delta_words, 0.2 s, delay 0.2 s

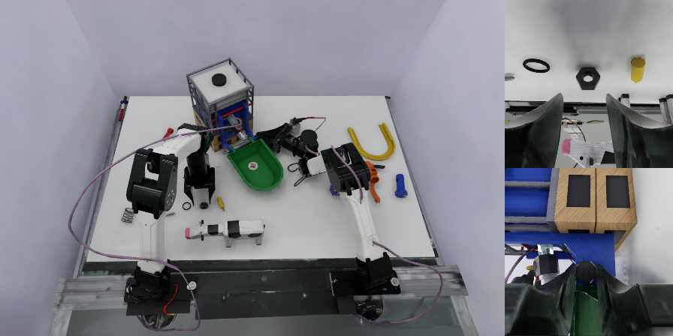R 52 922 701, -82 -1 57, 0 100 1, 22. L -151 938 440, 2 96 -28, 99 1 11, 48. Camera 981, 2 86 52, 100 -2 0

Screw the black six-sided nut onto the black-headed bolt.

R right 0 tipaway 0 close 22 L right 4 down 18 away 1 tipaway 2 close 1
